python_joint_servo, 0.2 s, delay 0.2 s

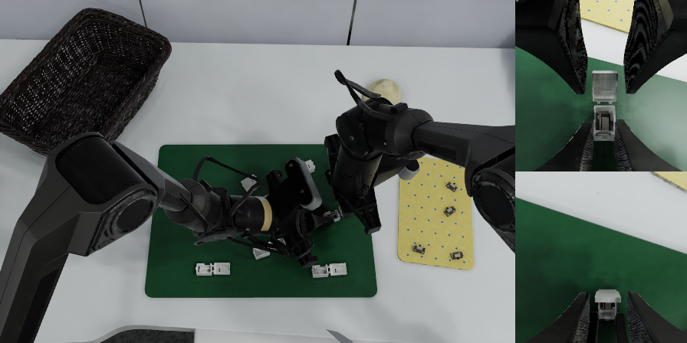R joints 31 112 -65 -3 46 103, 299 -132 45, 1 0 -100, -94 -33 -1, 27. L joints -46 130 -58 34 -34 -11, 288 -98 18, 27 -76 -59, -94 -33 -1, 15. Camera -120 -2 866, 50 1 -86, 1 -100 -1
right.servo_j([0.543, 1.952, -1.128, -0.057, 0.807, 1.806])
right.gripper.move(0.027)
left.servo_j([-0.807, 2.265, -1.007, 0.601, -0.600, -0.194])
left.gripper.move(0.015)

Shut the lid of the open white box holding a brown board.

right.servo_j([0.504, 1.950, -1.098, -0.064, 0.768, 1.770])
left.gripper.move(0.011)
